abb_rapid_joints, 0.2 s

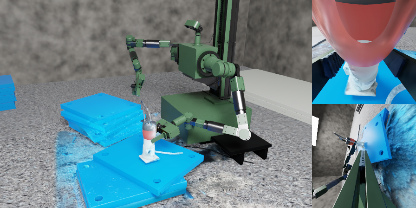R joints 1 62 -20 -112 10 12 146, 436 -21 368, 28 88 -37, 24 -44 -86, 0. L joints 83 57 -49 -112 43 62 -78, 511 457 272, 94 25 -24, 26 -97 -1, 64. Camera 938 1742 965, -32 -88 -34, -94 34 0
T_ROB_R: MoveAbsJ [0.7,61.6,-20.5,-111.5,10.0,11.8,145.5], vmax, fine, tool0;
T_ROB_R: g_MoveTo 0.0;
T_ROB_L: MoveAbsJ [82.8,57.0,-48.9,-111.7,43.3,62.2,-77.9], vmax, fine, tool0;
T_ROB_L: g_MoveTo 64.0;

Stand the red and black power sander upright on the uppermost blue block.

T_ROB_L: MoveAbsJ [82.6,57.0,-48.8,-111.5,41.5,62.6,-77.2], vmax, fine, tool0;
T_ROB_L: g_MoveTo 22.9;
